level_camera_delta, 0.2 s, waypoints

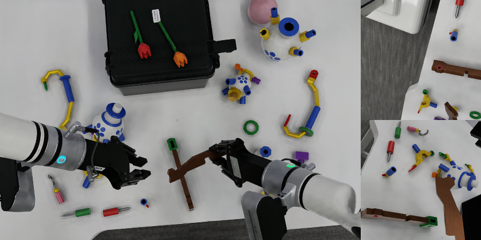R 72 834 163, -59 70 40, -24 -62 75, 22. L -70 772 128, 66 75 -5, -29 32 90, 21. Camera 977, 0 96 27, 100 0 0

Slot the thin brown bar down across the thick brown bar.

R486487480512495504478 L514494507483483490501
